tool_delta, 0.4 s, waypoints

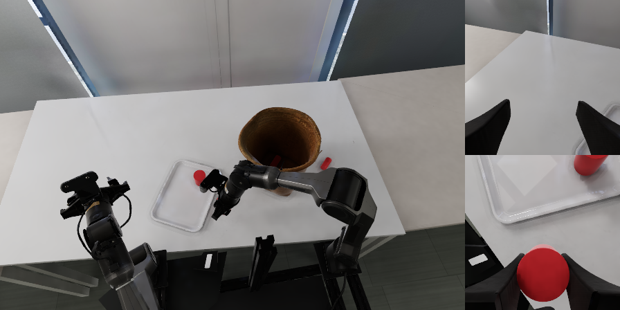R -49 875 347, -27 96 0, 52 15 84, 44. L -393 692 330, -49 50 72, 85 10 51, 79. Camera 972, -2 85 53, 100 2 0

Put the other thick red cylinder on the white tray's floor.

R586493548489512495456 L500500500500500500501
